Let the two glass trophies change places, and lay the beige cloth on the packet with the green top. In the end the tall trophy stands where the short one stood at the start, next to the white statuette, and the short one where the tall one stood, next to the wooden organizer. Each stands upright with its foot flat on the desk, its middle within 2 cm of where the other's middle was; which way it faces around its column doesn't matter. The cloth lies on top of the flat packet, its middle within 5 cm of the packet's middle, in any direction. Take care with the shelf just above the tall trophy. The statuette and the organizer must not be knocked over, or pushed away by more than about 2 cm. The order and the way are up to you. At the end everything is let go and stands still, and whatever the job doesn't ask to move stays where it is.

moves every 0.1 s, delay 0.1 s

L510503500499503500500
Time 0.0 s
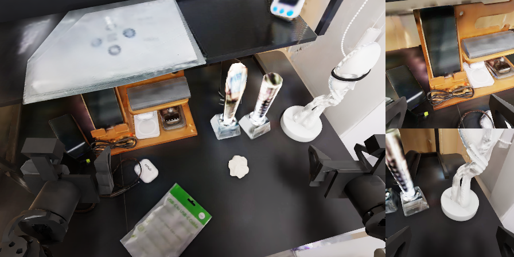C558 R571604299499537593600498501089e568591140 L448601297501535594600501499089e454590138

R501497500 L520507500497506501500
R501497500 L536512500495511502500
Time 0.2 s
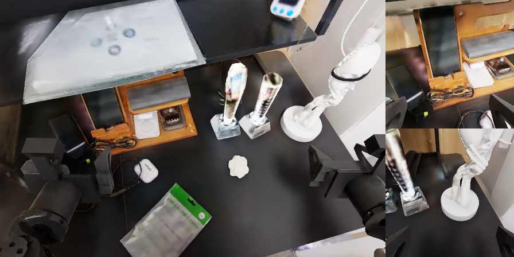C558 R571604299499537593600498501089e568591140 L451602297503536593600501497089e453590138

R501498500 L548515500494514502500
L558518502493517503500
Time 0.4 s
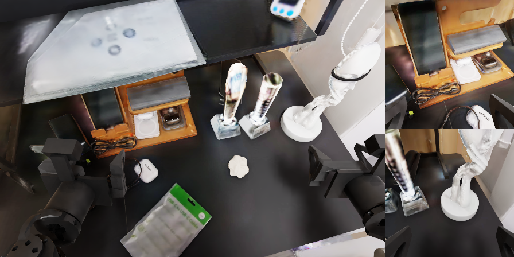C558 R571604299499537593600498501089e568591140 L460605297512540591599501487089e451591139

L562520502492519504500
L565520502492520504495
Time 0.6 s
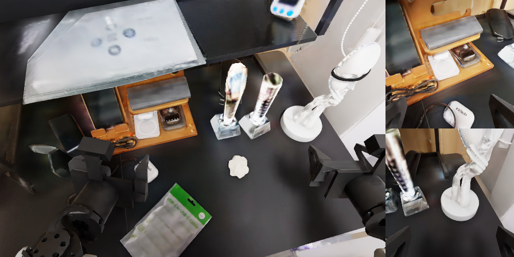C558 R571604299499537593600498501089e568591140 L474609297523545586596501474089e448592142

L562519503492519504495
L563519504492519503495
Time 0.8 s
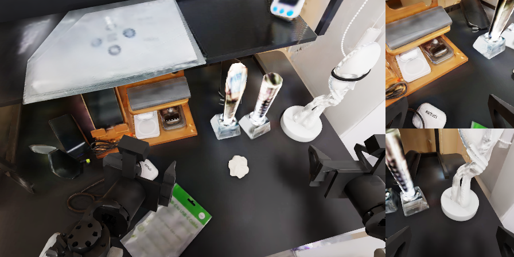C558 R571604299499537593600498501089e568591140 L487613296533550580592501461084e445594148

L564519504493519503500
L559520505493516504500
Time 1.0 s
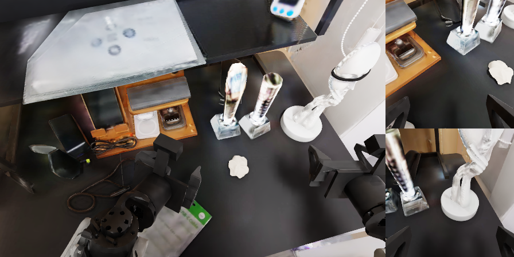C558 R571604299499537593600498501089e568591140 L501616297543555572586500449082e444596155

L556521505493514505500
L549521505494510505500
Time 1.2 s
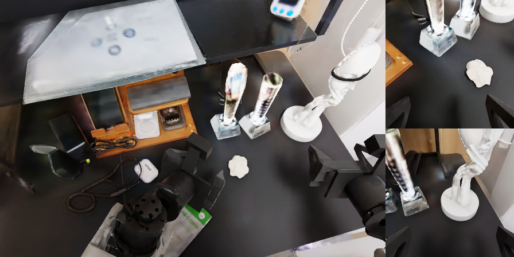C558 R571604299499537593600498501089e568591140 L510620297547558566581499442082e444597160

L545520505495508505500
L534515503496505504500
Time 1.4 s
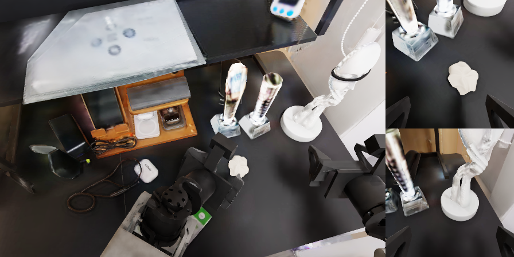C558 R571604299499537593600498501089e568591140 L522625298550563559577500436082e446599168

L525512502497503503500
L511507501
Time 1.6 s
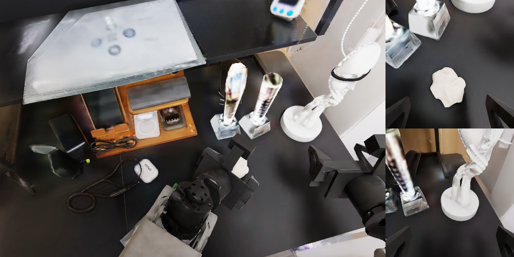C558 R571604299499537593600498501089e568591140 L528627297551565556575499433082e449600171

L503503501
L500502499
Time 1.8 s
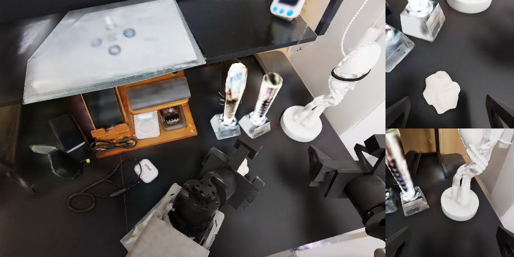C558 R571604299499537593600498501089e568591140 L529627298551565556575499433082e450600172

L499502499
L499502500
L499502499
hold
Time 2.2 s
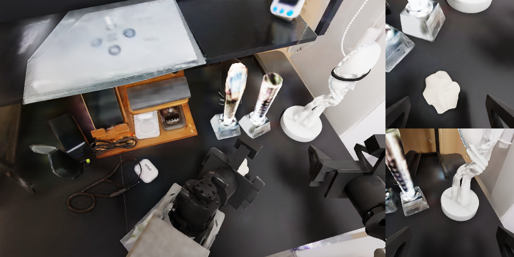C558 R571604299499537593600498501089e568591140 L529627298551566556575499434082e450600172

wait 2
L500503502
L501505504
L502506506499500501500
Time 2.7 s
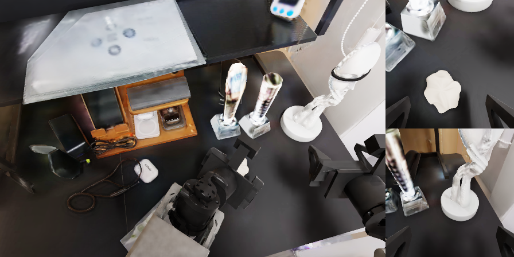C558 R571604299499537593600498501089e568591140 L528629298550566556575499434082e450600172

L503505505
L503503505
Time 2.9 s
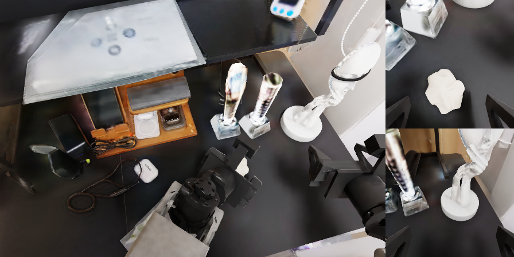C558 R571604299499537593600498501089e568591140 L528630299549567555575500434082e450600173

L504503504
L504505504e510501501
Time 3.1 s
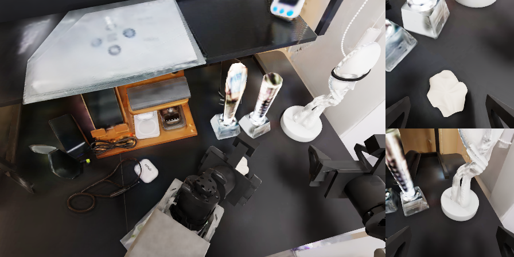C558 R571604299499537593600498501089e568591140 L528631300549568555575500434082e451600174

L504504503e511501500
L506503503499499499500
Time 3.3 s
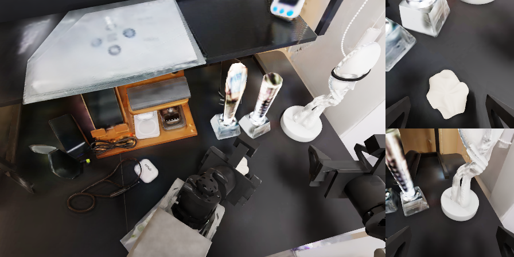C558 R571604299499537593600498501089e568591140 L529632301549568555575500433082e452600174

L504504504
L503505504
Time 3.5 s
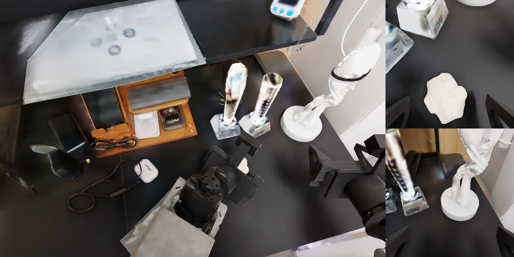C558 R571604299499537593600498501089e568591140 L530633301549568554575499434082e454601175

L502505504
L502504506500499501500
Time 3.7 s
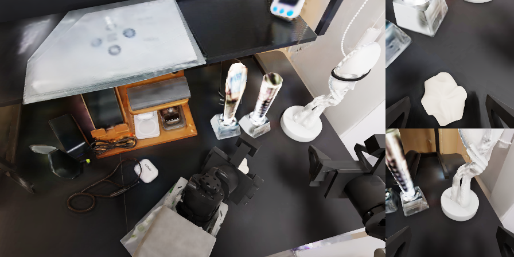C558 R571604299499537593600498501089e568591140 L530634301549569554575499434082e454601175

L502503505
L503503504
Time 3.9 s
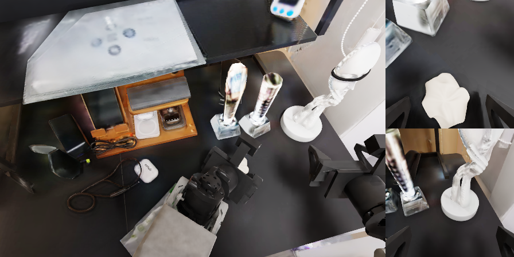C558 R571604299499537593600498501089e568591140 L530635302548569555575500434082e455601176

L503504503
L502506503
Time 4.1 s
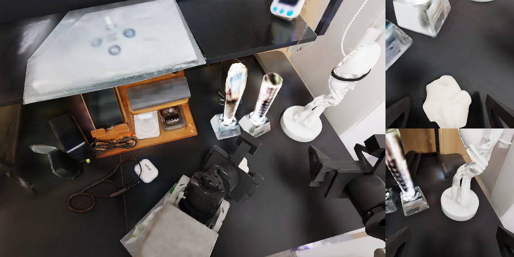C558 R571604299499537593600498501089e568591140 L530636303547569554576500434082e455601176

L502505503e509500500
L502504503e510500499
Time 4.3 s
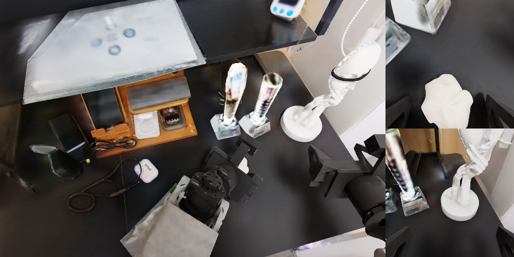C558 R571604299499537593600498501089e568591140 L530638304547569555576501435082e456601176

L503503502
L504505500
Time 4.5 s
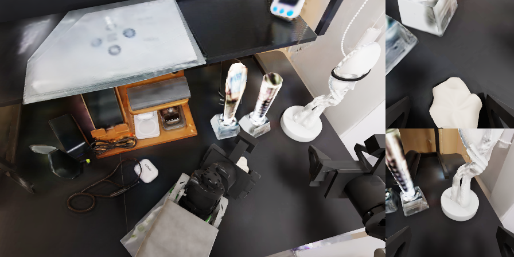C558 R571604299499537593600498501089e568591140 L529638305546569556576501435082e457601177

L503507499
L502506499
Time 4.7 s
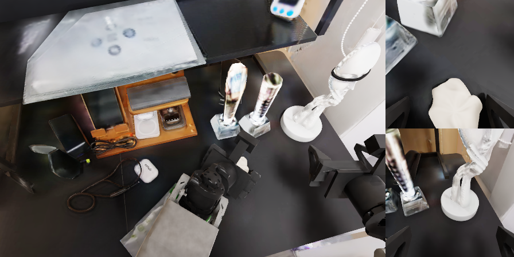C558 R571604299499537593600498501089e568591140 L530638305547568556576501435082e458601177

L500500500500500500500
L500500500
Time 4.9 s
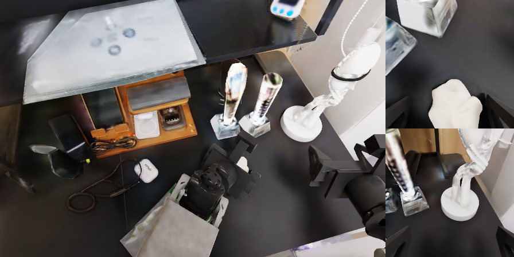C558 R571604299499537593600498501089e568591140 L530638305547568556576501435082e458601177

L499502500
hold
L501501499499500500460
L501501499499500500460
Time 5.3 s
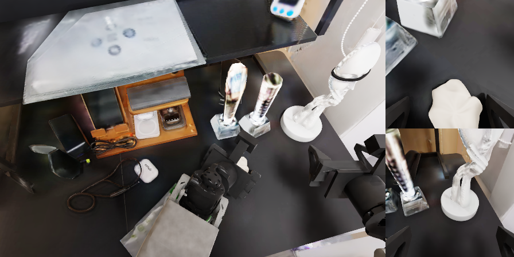C558 R571604299499537593600498501089e568591140 L529638306546568557576502435068e458601177

L502501499500500499460
L501501499500500499460
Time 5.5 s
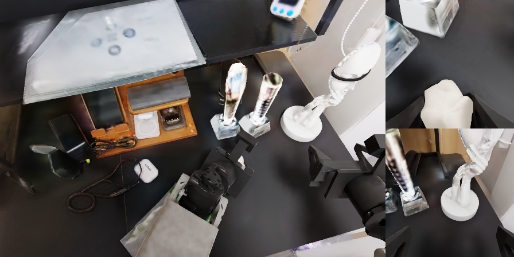C558 R571604299499537593600498501089e568591140 L529638306546568557576502435051e458601177

L500501499499500500460
L501501499499500500460
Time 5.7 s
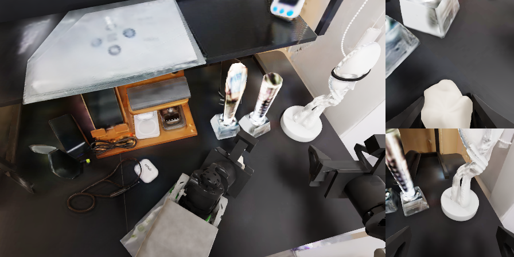C558 R571604299499537593600498501089e568591140 L529638306546568557576502436051e458601177

L499492497
L497484493
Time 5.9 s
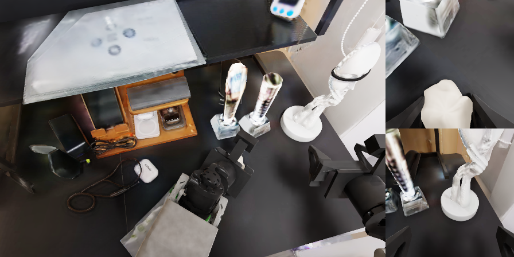C558 R571604299499537593600498501089e568591140 L529638306546568556576502435051e458601176

L496479492498500500490
L495478493
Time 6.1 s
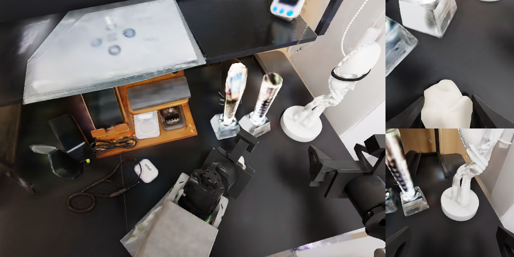C558 R571604299499537593600498501089e568591140 L529634304547569555576500435051e457601176

L496487497
L498495499
